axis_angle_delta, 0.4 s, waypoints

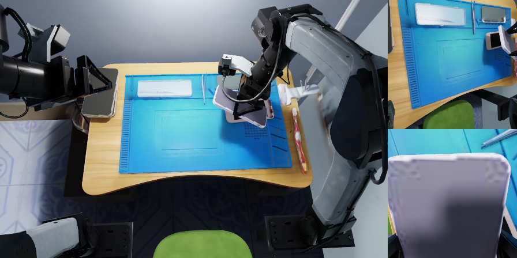R 316 -112 90, -24 40 -88, 88 -29 -38, 78. L 270 219 246, 28 -52 -81, -7 -85 53, 98. Camera -10 40 723, 37 -5 -93, -4 -100 3

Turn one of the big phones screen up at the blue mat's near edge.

right position: -0.4 2.6 2.9; rotation: 0.63 0.50 -0.60 23.9; gripper: 3.7
left position: 0.2 -4.8 -1.2; rotation: -0.96 0.18 -0.21 16.5
